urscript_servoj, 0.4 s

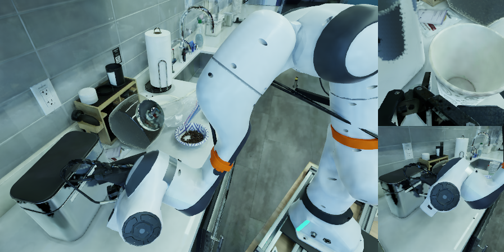R joints 29 23 27 -122 -84 118 -46, 483 381 69, 75 -30 -59, -37 -93 0, 83. Camera 52 538 650, 54 -54 -64, -71 -71 0
servoj([0.5002, 0.4018, 0.4626, -2.1293, -1.4656, 2.0661, -0.7953])
rq_move(14)

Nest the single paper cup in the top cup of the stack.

servoj([0.4319, 0.1967, 0.4886, -2.1905, -1.2846, 2.1043, -0.9429])
